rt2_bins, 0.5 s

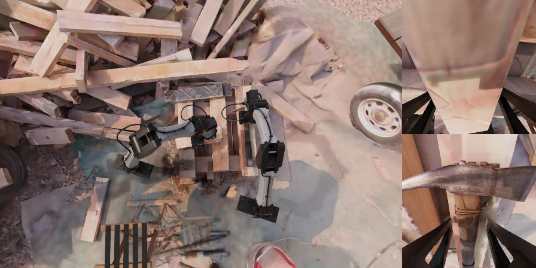R 437 -164 19, -2 1 -100, 36 -93 -1, 61. L 257 70 23, -1 -1 -100, -89 -45 1, 98. Camera 50 -18 1168, 20 6 -98, 31 -95 0

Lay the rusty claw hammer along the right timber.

0 110 111 185 140 99 127 94 119 145 184 109 116 130 0
